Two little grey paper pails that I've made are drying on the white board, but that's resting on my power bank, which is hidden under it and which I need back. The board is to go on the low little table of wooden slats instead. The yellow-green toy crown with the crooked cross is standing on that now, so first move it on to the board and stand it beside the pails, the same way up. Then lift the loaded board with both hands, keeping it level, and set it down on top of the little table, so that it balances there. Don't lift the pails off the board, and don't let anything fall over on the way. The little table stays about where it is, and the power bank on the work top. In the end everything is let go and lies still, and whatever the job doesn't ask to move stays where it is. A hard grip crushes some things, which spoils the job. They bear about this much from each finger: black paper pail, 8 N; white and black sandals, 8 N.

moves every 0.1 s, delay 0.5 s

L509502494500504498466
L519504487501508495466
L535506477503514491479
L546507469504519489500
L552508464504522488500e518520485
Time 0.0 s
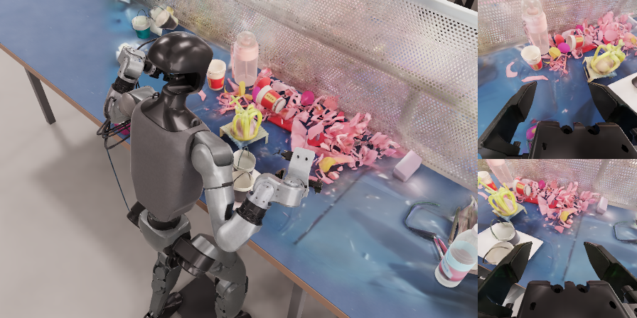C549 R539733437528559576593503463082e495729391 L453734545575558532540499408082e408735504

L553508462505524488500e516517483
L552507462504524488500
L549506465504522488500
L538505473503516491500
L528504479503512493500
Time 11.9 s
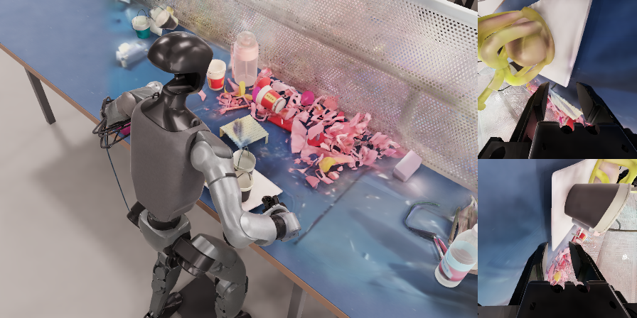C549 R518770445480553582471416547031e501717387 L474767497560575472457560568043e407736501

R489507513 L508518493e506504500
R492502510 L504511497e502499503
R496500506 L502506499
R498499503 L501502499
R499499503
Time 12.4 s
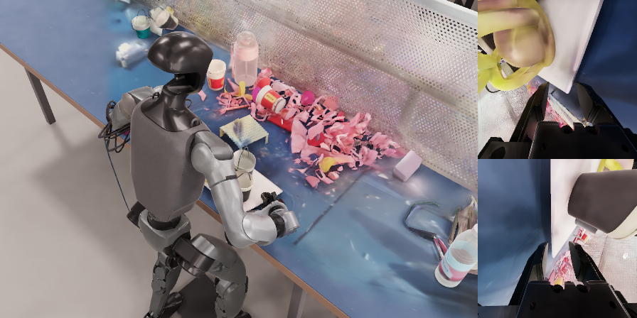C549 R517775452480553582473416547031e502722390 L478772495561571465459566563043e411740501

R499499502
R499499502
hold
hold
hold
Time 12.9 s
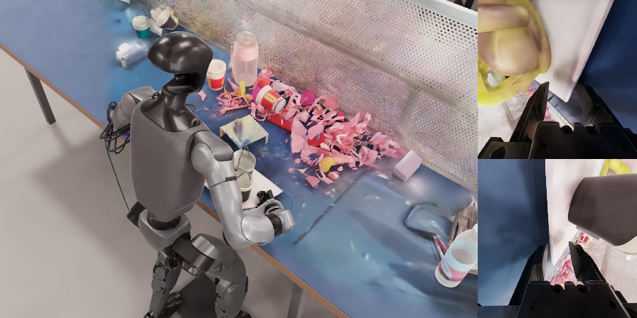C549 R515776454480554582473417548031e501724390 L480776494560572465459566563043e413741500

hold
hold
R499500500500500500469 L501500500500501500460
R499500500500500500469 L501500500500500500460
R498498502502499501484 L501499499499500500471
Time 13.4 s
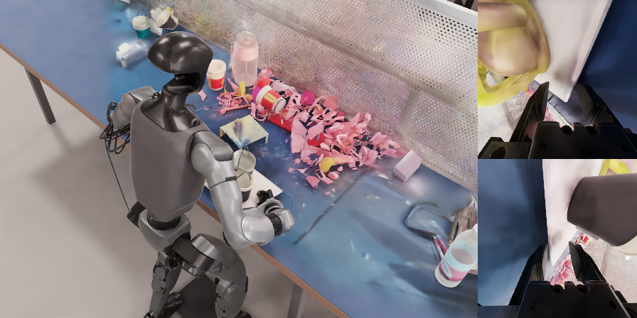C549 R515776454479553582473416548031e501724390 L480776494560572465459565563043e413741500

R498498502502499501484 L501499498499500500471
R498491502502499500484 L501493498500501499471
R498484502502499498490 L501488498500501498490
R498476503502499497490 L501481499500501496490
R498472504502499496490 L501478499501500495490
R498476504502499497490 L501480499501500496490
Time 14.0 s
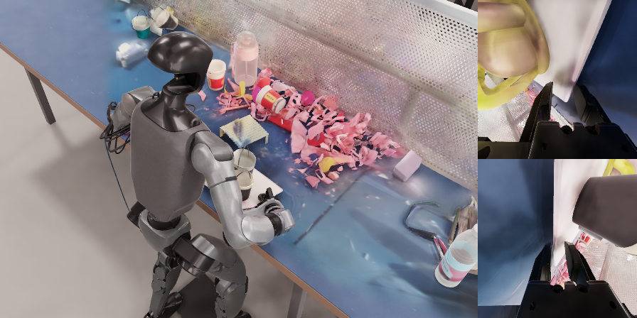C549 R515777454480555581473417549017e501724390 L480776494560572465459565564030e413741501

R499480504503499497490 L502484499501500497490
R499488504502499498490 L502490500
R499492503 L501495499
R499495503 L501497499
R498496503 L501498499
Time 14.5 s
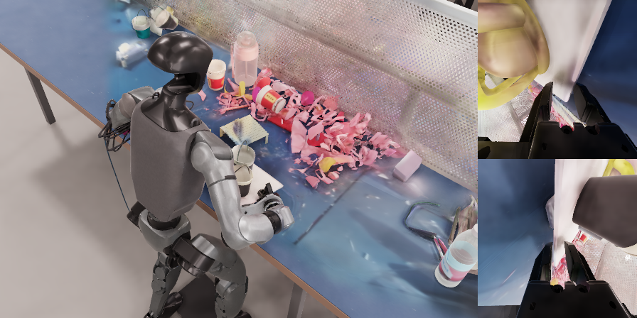C549 R515769454483555582470418549017e500720388 L480770494562570466461566564030e411739501

R498496503 L501498499
R498497502 L501498499
R498497502 L501498499
R498497502 L501498499
R500491507502498500490 L501493502
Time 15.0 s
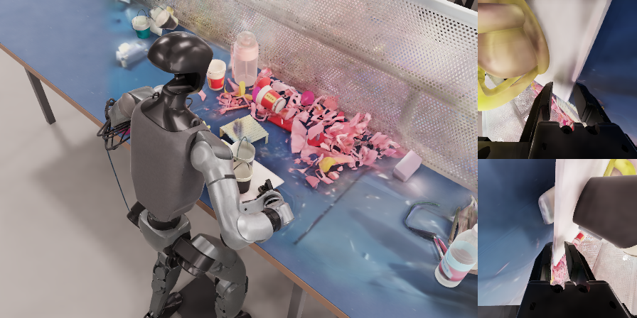C549 R515767454484555582468418548017e500718387 L480768494563570466462566565030e410738502

R501485512502497500490 L501487506500499499490
R505481525502494500490 L502483516500496498490
R508479536502493500490 L503482525500494498490
R510486548501492501490 L505487536499493499490
R510494554500492503490 L505494542499493500490
R509499557500491503490 L505500545498493500490
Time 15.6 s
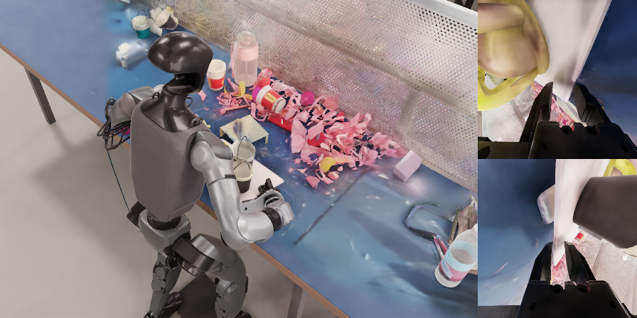C549 R516766455484555582468418548017e501718388 L480767495564570467461566564030e410737503

R508503556500492504490 L504502546499494500490
R507504555500493504490 L505503547499496500490
R507504555500494504490 L506504547499496501490
R506508548500494503490 L506506542499497501490e522484521
R505510543500494503490 L505508537499497502490e519481519
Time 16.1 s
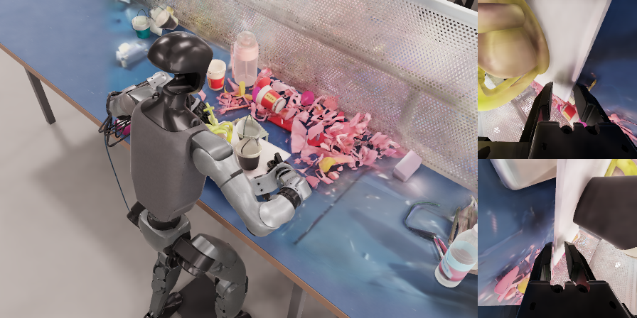C549 R523760474477555581460419543017e514722400 L483762510568568475456566560030e412733509

R502517530503495504490 L503512526501498502490
R501523519504497504490 L502515516503499503490
R498520510505497503490 L501513507504500502490
R500513507505498501490 L503507504504500501490
R500506505503498499490 L503504502503500501490
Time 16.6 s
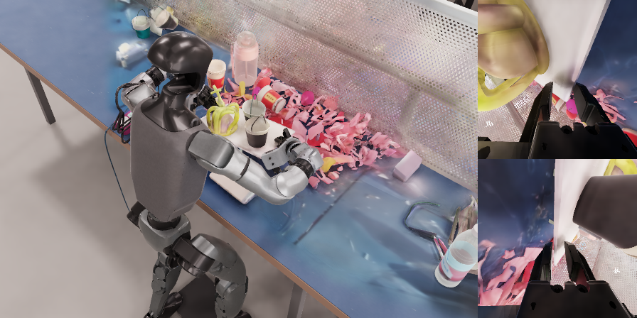C549 R529762498470554579459418540017e524726424 L486763531570569481451566557030e421729517

R499504503 L503503501
R497502503 L503503500
R497501504 L503503500
R497501504 L503503500
R496501503 L502502500
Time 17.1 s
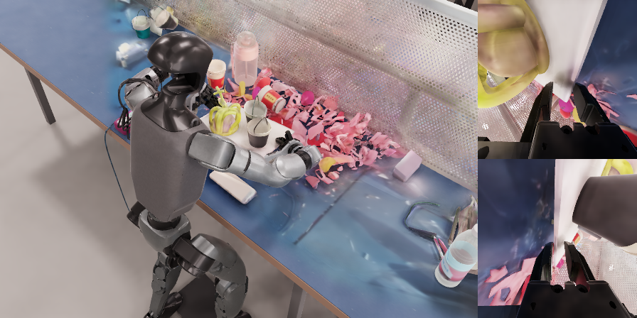C549 R529770504465546581463413533016e524726437 L486767536568571483449563559029e424727520

R496501503 L502502500
R496500504 L502502500
R496501503 L502503500
R498500502498498499517 L501502500501500501517
R500500500498498499517 L500500500501500501517
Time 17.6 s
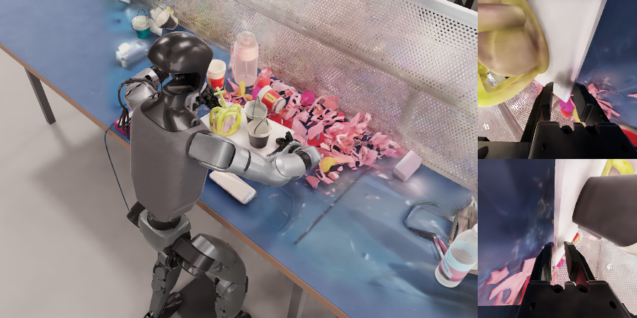C549 R530770504465545582463413532016e524726438 L486767536568571483449563559029e424727519

R501500500499498499513 L499500500500500501514
R506499500 L498497503
R509495493499500497500 L492490505
R512489486499500497500 L486482507
R515482477 L479472509
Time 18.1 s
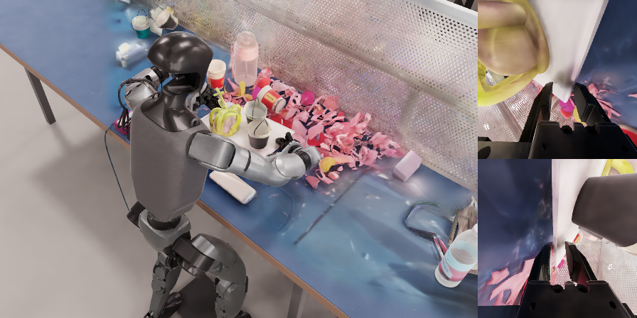C549 R529771504463546581463413533024e524726437 L486768536568572484449562559037e424727519

R516477473 L477465509e478471503
R514479478 L480468508e481471502
R510482485 L487475505
R506489494 L496486502500500497500
R505493498 L499491503
